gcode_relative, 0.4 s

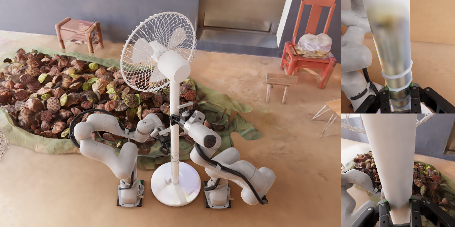R 46 4 737, 82 50 -29, 52 -85 0, 37. L 30 -3 360, -85 -51 -15, -51 86 1, 37. Camera -1169 -3 1999, 69 2 -72, 2 -100 0

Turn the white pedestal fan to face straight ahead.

T1 G91 G1 X0.2 Y-0.3 Z3.8 A0.0 B-0.2 C0.0 S0.0
T2 G91 G1 X0.4 Y0.3 Z5.0 A0.1 B-0.2 C0.1 S0.0
